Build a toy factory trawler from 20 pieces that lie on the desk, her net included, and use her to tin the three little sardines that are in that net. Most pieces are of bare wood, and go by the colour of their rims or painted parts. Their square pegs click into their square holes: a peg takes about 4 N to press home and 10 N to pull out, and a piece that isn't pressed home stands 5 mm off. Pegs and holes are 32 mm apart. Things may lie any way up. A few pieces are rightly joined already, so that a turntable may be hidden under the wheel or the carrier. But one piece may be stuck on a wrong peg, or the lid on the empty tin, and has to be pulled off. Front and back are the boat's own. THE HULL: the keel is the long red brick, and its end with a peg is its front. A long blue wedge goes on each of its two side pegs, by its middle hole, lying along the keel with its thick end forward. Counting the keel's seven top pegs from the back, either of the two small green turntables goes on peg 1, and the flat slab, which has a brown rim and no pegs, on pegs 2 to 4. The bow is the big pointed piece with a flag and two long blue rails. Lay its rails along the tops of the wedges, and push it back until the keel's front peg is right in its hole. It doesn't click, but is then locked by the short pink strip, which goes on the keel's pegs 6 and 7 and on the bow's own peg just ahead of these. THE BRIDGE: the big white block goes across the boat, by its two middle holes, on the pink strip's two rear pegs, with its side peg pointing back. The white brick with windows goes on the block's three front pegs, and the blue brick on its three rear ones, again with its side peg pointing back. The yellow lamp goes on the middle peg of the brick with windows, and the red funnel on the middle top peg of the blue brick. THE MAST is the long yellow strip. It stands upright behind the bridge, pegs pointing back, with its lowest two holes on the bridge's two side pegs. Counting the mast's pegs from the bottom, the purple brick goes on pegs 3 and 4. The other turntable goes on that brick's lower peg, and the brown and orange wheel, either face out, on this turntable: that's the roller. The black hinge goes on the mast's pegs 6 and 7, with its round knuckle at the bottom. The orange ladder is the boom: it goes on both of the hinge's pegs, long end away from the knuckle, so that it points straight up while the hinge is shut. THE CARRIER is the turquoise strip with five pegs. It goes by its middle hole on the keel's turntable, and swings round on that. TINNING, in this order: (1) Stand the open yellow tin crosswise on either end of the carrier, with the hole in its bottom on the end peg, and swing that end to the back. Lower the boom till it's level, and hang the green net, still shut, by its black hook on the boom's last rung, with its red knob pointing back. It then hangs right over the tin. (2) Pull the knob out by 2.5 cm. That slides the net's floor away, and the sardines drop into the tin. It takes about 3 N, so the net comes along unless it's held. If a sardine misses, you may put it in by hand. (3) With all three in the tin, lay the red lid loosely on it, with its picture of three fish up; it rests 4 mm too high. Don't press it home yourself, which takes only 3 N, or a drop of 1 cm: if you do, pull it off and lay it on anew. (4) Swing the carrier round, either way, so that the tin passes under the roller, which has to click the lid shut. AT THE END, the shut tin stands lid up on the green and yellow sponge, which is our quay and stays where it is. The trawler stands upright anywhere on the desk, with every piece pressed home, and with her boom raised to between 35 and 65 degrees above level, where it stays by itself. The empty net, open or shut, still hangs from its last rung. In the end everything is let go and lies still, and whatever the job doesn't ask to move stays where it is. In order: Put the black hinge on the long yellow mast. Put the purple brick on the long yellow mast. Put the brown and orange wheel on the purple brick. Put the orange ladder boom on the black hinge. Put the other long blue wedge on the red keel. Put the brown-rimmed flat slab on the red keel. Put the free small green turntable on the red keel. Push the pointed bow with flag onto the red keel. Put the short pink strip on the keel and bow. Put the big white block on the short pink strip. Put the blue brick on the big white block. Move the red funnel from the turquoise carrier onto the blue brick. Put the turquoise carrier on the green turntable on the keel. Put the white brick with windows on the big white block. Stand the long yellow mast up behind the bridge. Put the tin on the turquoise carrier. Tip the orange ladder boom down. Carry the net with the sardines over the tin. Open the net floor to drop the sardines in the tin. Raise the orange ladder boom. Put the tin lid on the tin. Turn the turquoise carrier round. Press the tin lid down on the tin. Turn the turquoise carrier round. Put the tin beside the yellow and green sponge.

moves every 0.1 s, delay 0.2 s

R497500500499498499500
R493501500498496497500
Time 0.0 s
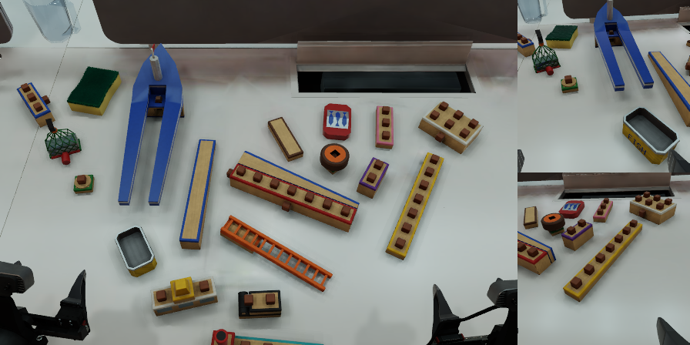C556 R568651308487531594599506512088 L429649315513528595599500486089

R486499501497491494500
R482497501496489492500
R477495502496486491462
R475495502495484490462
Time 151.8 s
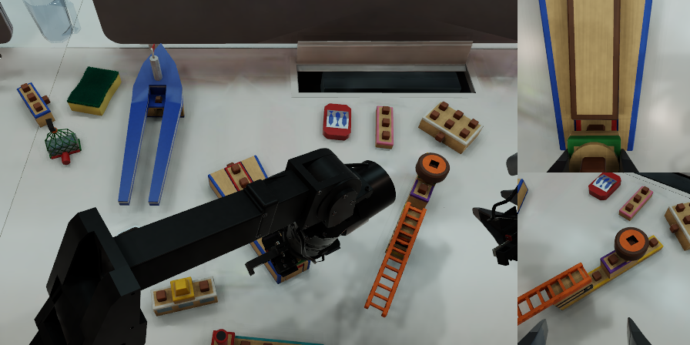C556 R575633329461565566586500551050 L511665326487597522589501546030

L499501503502501500490
L498501506503501500490
L498501506
L499500504
L499501502
L500501501
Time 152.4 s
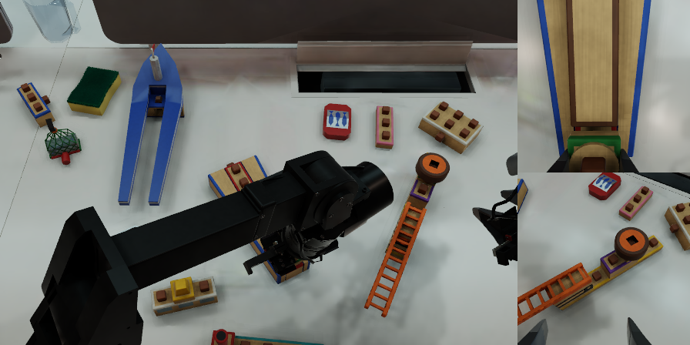C556 R575633329461565566586500551050 L510666327487596524589500545030

L500501500
hold
hold
hold
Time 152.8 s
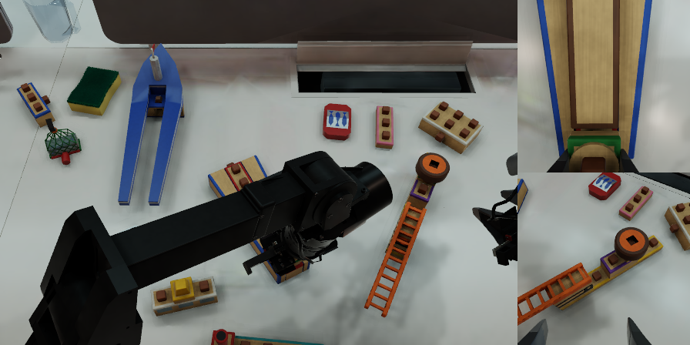C556 R575633329461565566586500551050 L510666327487596524589501545030

hold
L500500500499500500490
L500501500498501501490
L500503500
L499507499
L498509499
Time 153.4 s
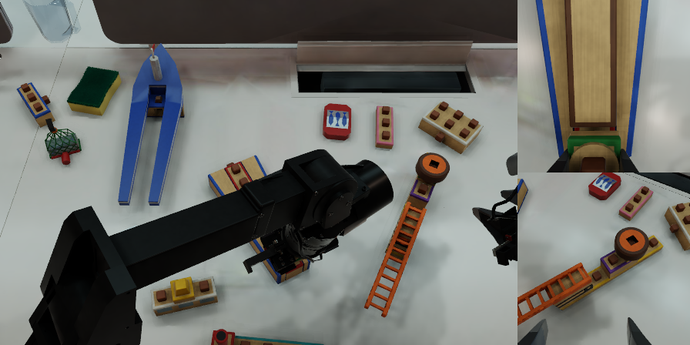C556 R575633329461565566586500551050 L511665328488596525589500545030

L499509499
L500509500
L500509500
L500511499
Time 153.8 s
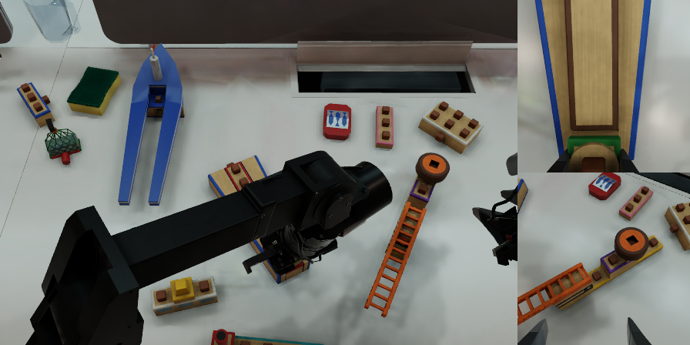C556 R575633329461565566586500551050 L510666327487596524590501545030

L500513498
L500513497497500500490
L500513495496500501490
L499515493495500501490
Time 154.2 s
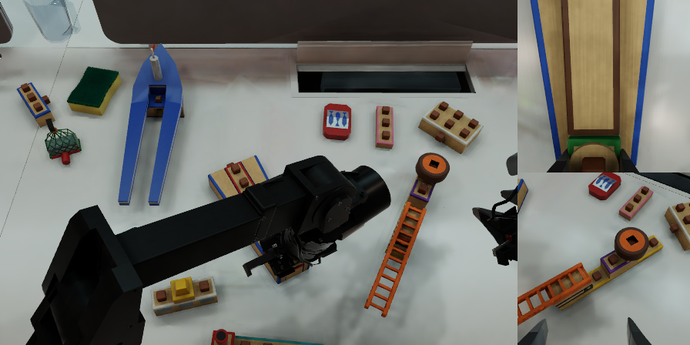C556 R575633329461565566586500551050 L510668327487596524590501544030

L499517492494500501490
L499516492494500501490
L499514492494500501490
L499513492494500501490
